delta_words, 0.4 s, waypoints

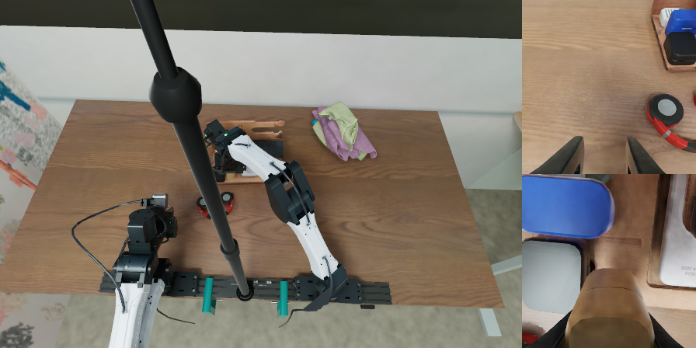R -95 923 542, -7 98 20, 100 6 7, 33. L -276 855 355, 2 56 83, 100 0 -2, 26. Camera 1001, 1 87 49, 100 -1 0

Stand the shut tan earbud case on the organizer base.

R right 7 down 4 away 6 tipaway 1 cw 2 tipright 1 close 5 L right 0 tipaway 0 close 1
